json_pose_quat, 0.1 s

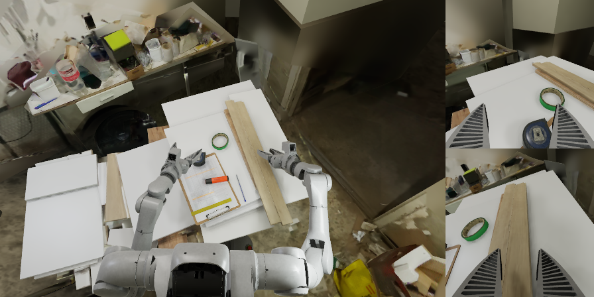R 606 -262 71, 67 43 -61, 30 -90 -31, 64. L 575 119 140, 87 -23 -44, -26 -97 0, 118. Camera -87 -45 1257, 51 0 -86, 2 -100 1
{"right": {"position": [0.606, -0.262, 0.071], "rotation": [0.205, -0.893, -0.076, -0.392], "gripper": 0.064}, "left": {"position": [0.575, 0.119, 0.140], "rotation": [0.069, 0.842, -0.109, 0.524], "gripper": 0.118}}

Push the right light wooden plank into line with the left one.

{"right": {"position": [0.585, -0.278, 0.108], "rotation": [0.211, -0.879, -0.079, -0.421], "gripper": 0.101}, "left": {"gripper": 0.120}}
